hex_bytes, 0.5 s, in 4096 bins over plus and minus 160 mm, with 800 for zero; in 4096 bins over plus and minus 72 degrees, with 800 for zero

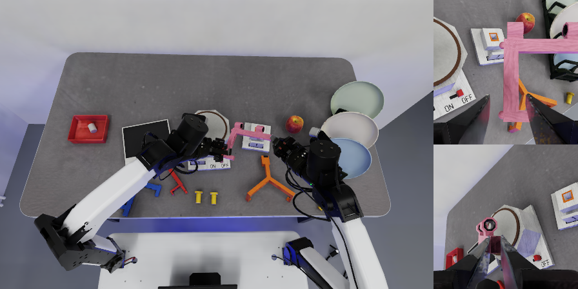R 184 633 303, -39 48 79, 66 74 -13, 10. L 31 674 299, 58 70 41, 81 -45 -37, 34. Camera 942, 3 91 41, 100 -3 0

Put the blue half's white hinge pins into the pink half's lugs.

800800800800800800FFF8027FC7FE80B7FE7FB97A
